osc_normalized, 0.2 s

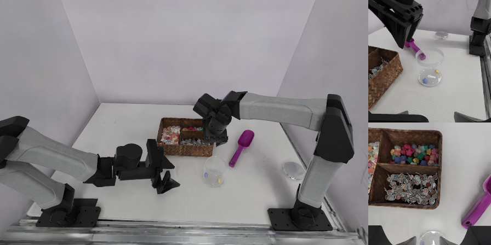R 232 -111 138, 48 3 -88, 3 -100 -2, 36. L 112 38 99, 28 -90 -33, -96 -29 -1, 73. Camera -250 2 678, 75 0 -66, 1 -100 1

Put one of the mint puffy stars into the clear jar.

[0.182, 0.013, -0.007, 0.007, -0.092, -0.027, -0.14, 0.000, 0.000, 0.000, 0.000, 0.000, 0.000, -0.98]
